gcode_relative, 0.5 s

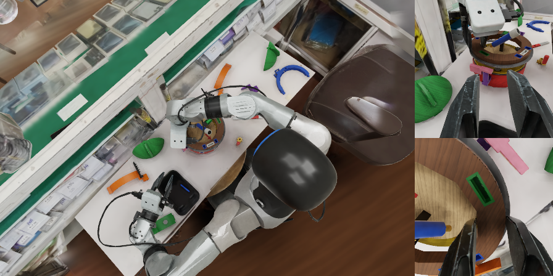R 319 53 89, 1 -2 -100, 71 70 -1, 24. L 214 201 158, 45 -88 -17, -89 -45 1, 22. Camera 82 155 919, 18 -16 -97, -67 -74 0

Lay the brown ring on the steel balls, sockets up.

T1 G91 G1 X-0.1 Y-0.1 Z-4.9 A0.0 B0.0 C0.0 S0.0
T2 G91 G1 X0.0 Y0.0 Z0.0 A0.0 B0.0 C0.0 S21.1
